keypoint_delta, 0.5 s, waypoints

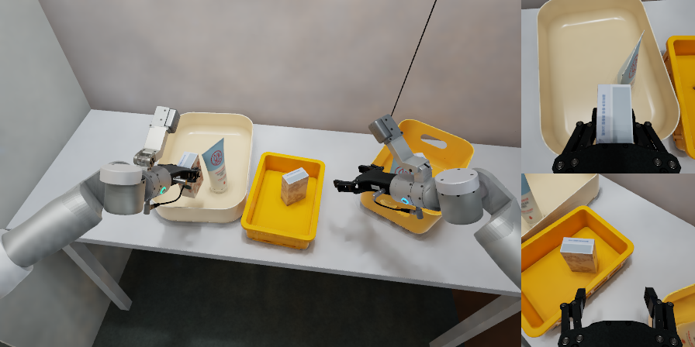R 208 594 492, -44 60 67, 83 0 55, 71. L -169 586 507, 19 65 74, 97 -1 -25, 29. Camera 762, 0 76 64, 100 0 0

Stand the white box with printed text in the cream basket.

R436523502505507502517508499 L473557536490502502505501497
